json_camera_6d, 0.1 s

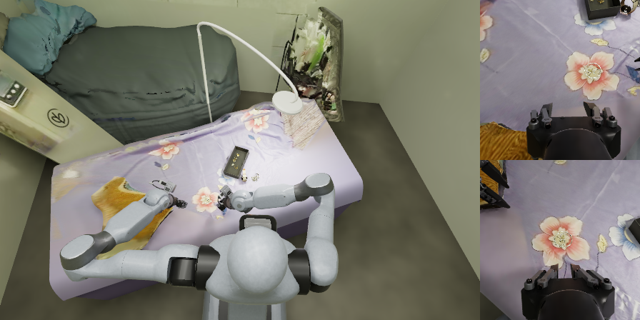R -117 243 1438, -42 19 89, 62 -65 43, 24. L -314 226 1402, 16 18 97, 89 39 -22, 61. Camera 1439, 1 -51 -86
{"right": {"position": [-0.117, 0.243, 1.438], "rotation": [-0.659, -0.735, -0.156, 0.624, -0.651, 0.432], "gripper": 0.024}, "left": {"position": [-0.314, 0.226, 1.402], "rotation": [0.416, -0.904, 0.101, 0.895, 0.387, -0.222], "gripper": 0.061}}

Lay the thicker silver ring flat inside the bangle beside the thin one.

{"done": true}
